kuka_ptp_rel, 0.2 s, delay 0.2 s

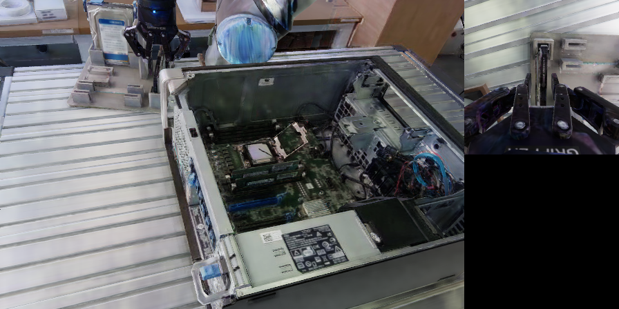R joints -15 -131 155 -115 -90 -90, 81 -209 77, 0 0 -100, -25 -97 0, 31. Camera 756 -303 520, -63 29 -72, 30 95 12

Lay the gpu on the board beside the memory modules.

GRIP(0.3)
